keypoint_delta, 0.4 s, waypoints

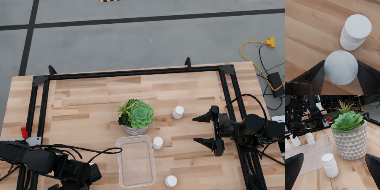R 201 801 214, -99 14 6, 9 24 97, 80. L -219 883 -6, 26 83 -49, -88 -1 -48, 37. Camera 962, 0 91 41, 100 0 0

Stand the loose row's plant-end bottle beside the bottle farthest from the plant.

R500500500500500500500500500 L502507485511500505491500494
